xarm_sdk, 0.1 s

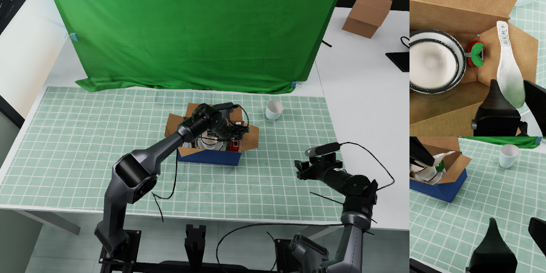R 255 -299 201, 66 26 -71, 35 -94 -2, 47. L 354 -73 165, 22 -45 -87, -9 -89 44, 36. Camera -121 29 938, 52 1 -85, 6 -100 3
right.set_servo_cartesian([255.3, -298.5, 200.9, -178.6, -45.0, 19.2])
right.set_gripper_position(404)
left.set_servo_cartesian([354.1, -72.6, 165.0, 153.0, -13.9, 1.0])
left.set_gripper_position(309)

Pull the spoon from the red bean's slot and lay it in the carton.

right.set_servo_cartesian([255.3, -298.7, 200.7, -178.6, -45.0, 19.3])
right.set_gripper_position(400)
left.set_servo_cartesian([353.7, -68.6, 129.2, 159.4, -14.1, -5.2])
left.set_gripper_position(249)
